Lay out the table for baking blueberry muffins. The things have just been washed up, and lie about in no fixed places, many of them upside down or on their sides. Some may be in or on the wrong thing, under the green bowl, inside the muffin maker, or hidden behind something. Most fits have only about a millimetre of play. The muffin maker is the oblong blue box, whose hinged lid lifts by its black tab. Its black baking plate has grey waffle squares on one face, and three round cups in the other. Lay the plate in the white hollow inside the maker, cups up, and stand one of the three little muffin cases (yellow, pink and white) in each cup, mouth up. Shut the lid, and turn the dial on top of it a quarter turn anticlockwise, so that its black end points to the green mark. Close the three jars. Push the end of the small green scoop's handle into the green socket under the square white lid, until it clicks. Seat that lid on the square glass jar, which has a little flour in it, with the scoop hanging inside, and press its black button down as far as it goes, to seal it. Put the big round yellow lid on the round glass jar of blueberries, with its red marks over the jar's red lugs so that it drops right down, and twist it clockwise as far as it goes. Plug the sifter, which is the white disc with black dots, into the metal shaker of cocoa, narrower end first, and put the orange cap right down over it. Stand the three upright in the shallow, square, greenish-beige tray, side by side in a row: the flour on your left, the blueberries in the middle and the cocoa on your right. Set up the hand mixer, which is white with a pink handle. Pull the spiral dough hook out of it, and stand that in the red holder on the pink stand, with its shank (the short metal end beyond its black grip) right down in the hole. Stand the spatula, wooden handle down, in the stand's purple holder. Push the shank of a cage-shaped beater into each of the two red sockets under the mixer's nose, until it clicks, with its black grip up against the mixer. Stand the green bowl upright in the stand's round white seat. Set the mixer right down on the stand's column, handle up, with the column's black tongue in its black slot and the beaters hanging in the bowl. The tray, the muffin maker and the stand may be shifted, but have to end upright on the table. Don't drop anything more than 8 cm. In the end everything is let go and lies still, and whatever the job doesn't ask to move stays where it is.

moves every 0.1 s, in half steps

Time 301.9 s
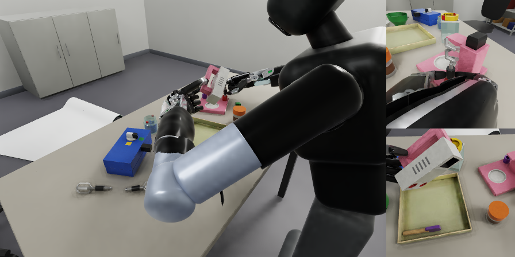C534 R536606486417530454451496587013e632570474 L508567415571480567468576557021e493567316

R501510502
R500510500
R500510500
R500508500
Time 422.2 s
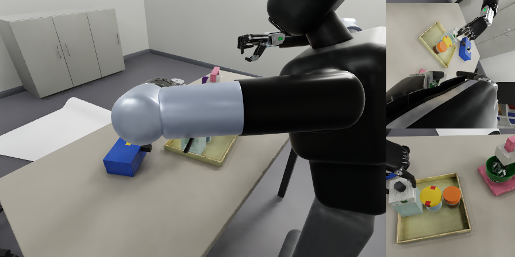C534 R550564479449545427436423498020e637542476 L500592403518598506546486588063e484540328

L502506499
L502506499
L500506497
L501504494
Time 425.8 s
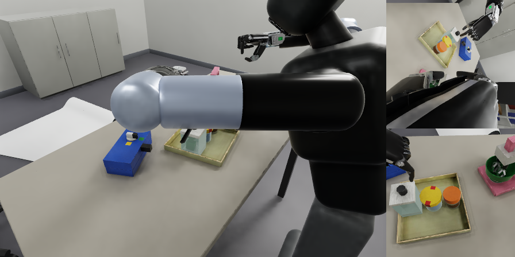C534 R550564479449545427436423497020e637542476 L499588404509600496535500594049e484536331

L515518497508484524460e502482496
L508514497504494512464
L502508499501498504477
hold
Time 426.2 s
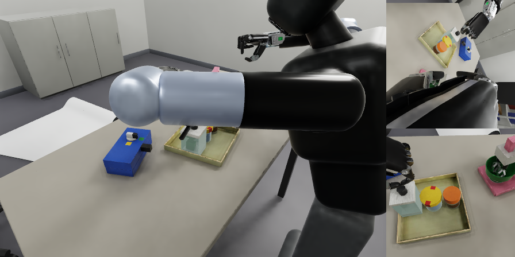C534 R550564479449545427436423497020e637542476 L501590403500600499531501595000e484534330

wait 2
L500504500
L500508500
L498508501
L498508501500498500500
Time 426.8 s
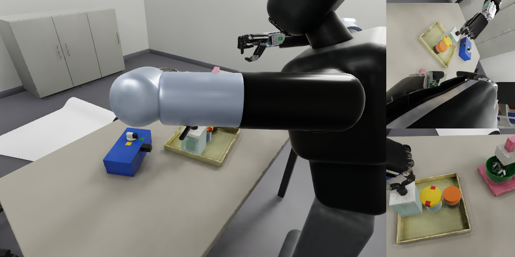C534 R550564479449545427436423497020e637542476 L501591403500600499530501595000e484535331

L500508500
L500508500
L498508501
L498508501
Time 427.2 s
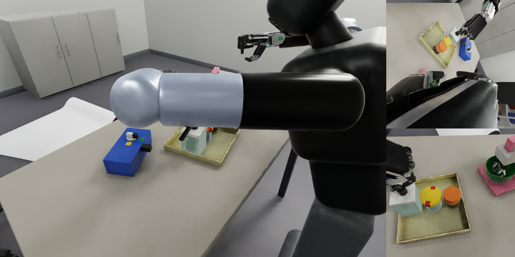C534 R550564479449545427436423497020e637542476 L501592403500600499530501596000e484536331

L500508500
L500508500
L500508500
L500508500
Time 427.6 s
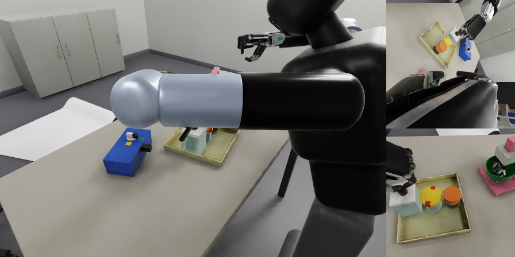C534 R550564479449545427436423497020e637542476 L501593403500600499530501596000e484536331

L500508500
L500510500e501494504
L500510500
L500506500
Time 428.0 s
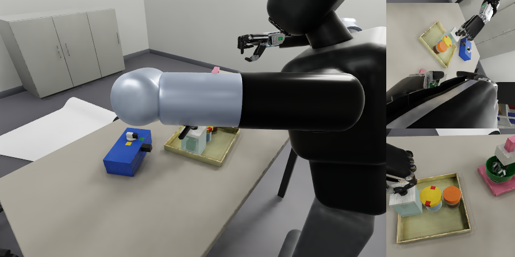C534 R550564479449545427436423497021e637542476 L501595403500600499530501596000e484536332

L500508500
L500510500
L500508500
L500508500
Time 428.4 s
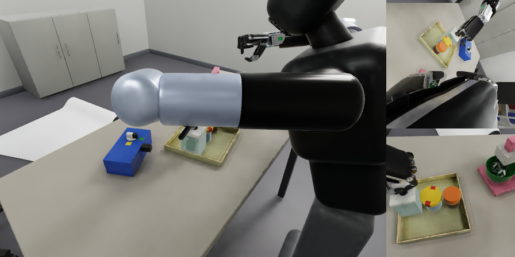C534 R550564479449545427436423497021e637542476 L501596403500600499530501596000e484536332

L500508500
L500510500
L500500500
L500500500
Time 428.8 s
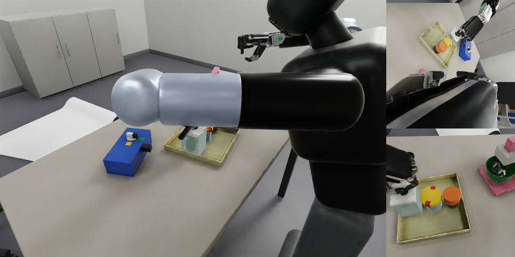C534 R550564479449545427436423497021e637542476 L501596404500600499530501595000e484536332

hold
hold
hold
L500494500
L500484500
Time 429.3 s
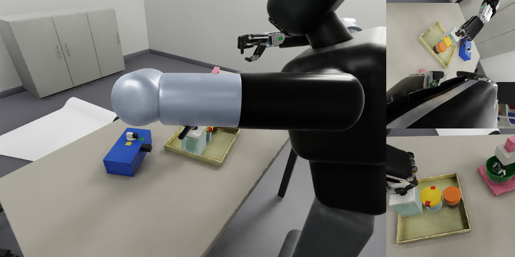C534 R550564479449545427436423497021e637542476 L501595404500600498529501596000e484535332

L494466495503500498500
L488452487505500494500
L468448462509496481540
L450448440512494472540
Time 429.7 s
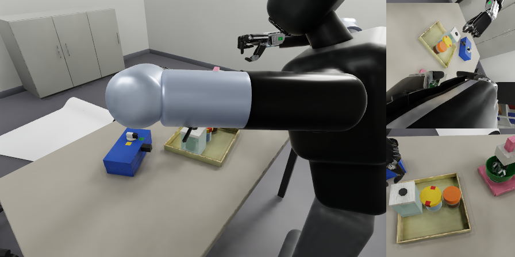C534 R550564479449545427436423497021e637542476 L496586398511599503528494596023e486531323

L432452423513490466540
L426452418515490462521
L424454414515488460511
L424454414515488460500
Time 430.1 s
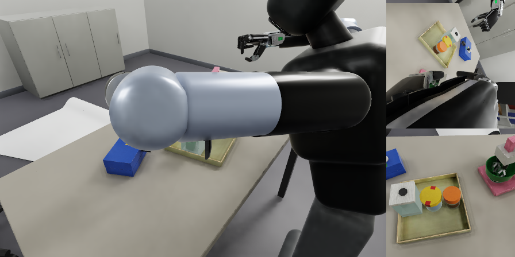C534 R550564479449545427436423497021e637542476 L482576380539591514518477596050e491527308

L426456418513488463500
L430456423513488466500
L448470441510492476500
L463482455508494480500e506588471
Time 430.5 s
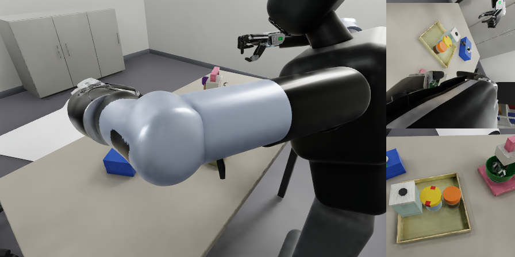C534 R550564479449545427436423497021e637542476 L471568369554581522509468594050e493531302

L478492469505496487500e504562482
L488500484504496495500e505526489
L498502497
hold
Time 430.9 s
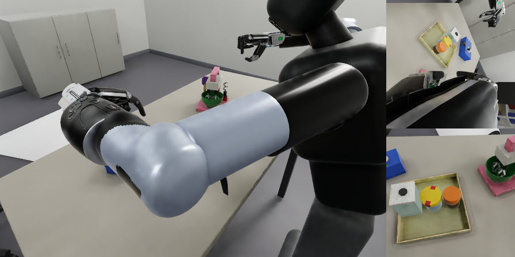C534 R550564479449545427436423497021e637542476 L468567365558577525505466594050e494538300

hold
hold
hold
hold
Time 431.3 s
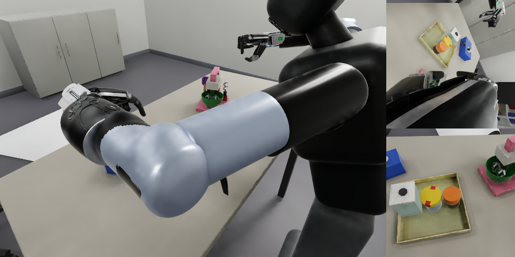C534 R550564479449545427436423497021e637542476 L468567365558577525505466594050e494538300

hold
hold
hold
hold
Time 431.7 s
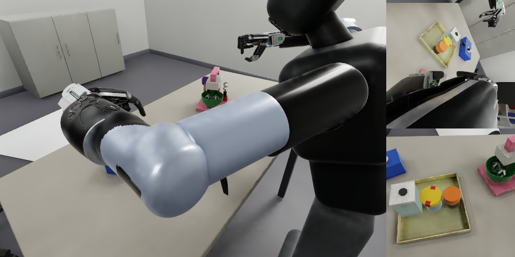C534 R550564479449545427436423497021e637542476 L468567365558577525505465594050e494538300

hold
hold
hold
hold
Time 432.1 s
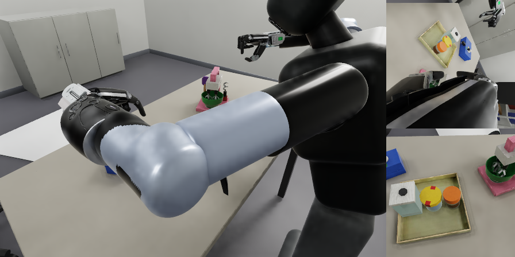C534 R550564479449545427436423497021e637542476 L468567365558577525505465594050e494538300

done
